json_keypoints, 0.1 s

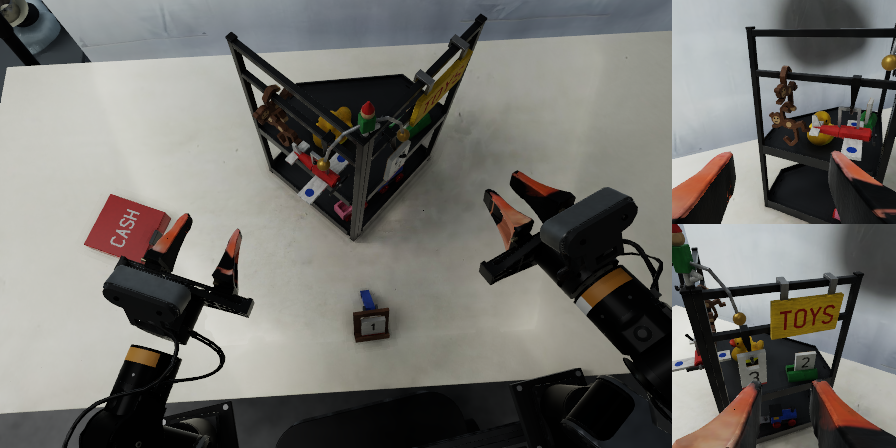R 259 -145 375, 87 40 -30, 42 -91 -1, 34. L 256 203 318, 92 -38 -10, -38 -92 -3, 60. Camera 73 59 874, 31 -2 -95, -8 -100 -1
{"right": {"points": [155.2, -192.6, 411.4, 247.9, -120.4, 375.1, 270.2, -169.2, 374.8]}, "left": {"points": [145.9, 248.1, 330.6, 241.0, 165.9, 317.0, 271.5, 239.5, 319.4]}}

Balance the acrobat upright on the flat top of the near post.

{"right": {"points": [141.3, -213.5, 389.9, 234.5, -139.4, 358.9, 257.6, -188.5, 358.3]}, "left": {"points": [117.6, 260.0, 323.3, 213.9, 179.6, 307.0, 243.0, 254.5, 307.3]}}
